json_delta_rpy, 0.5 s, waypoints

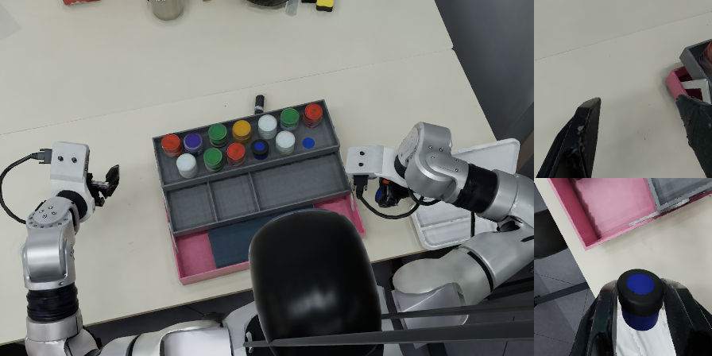R 208 -184 101, -3 19 -98, 93 -34 -9, 29. L 334 271 141, 76 -27 -58, -33 -94 1, 55. Camera -66 72 950, 37 -8 -92, -20 -98 0

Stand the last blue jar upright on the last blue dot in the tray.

{"right": {"position": {"x": 106.3, "y": 78.0, "z": 47.4}, "rotation": {"roll": 44.6, "pitch": -19.0, "yaw": -17.6}, "grip": 0.23}, "left": {"rotation": {"roll": -0.1, "pitch": 0.0, "yaw": 0.0}}}
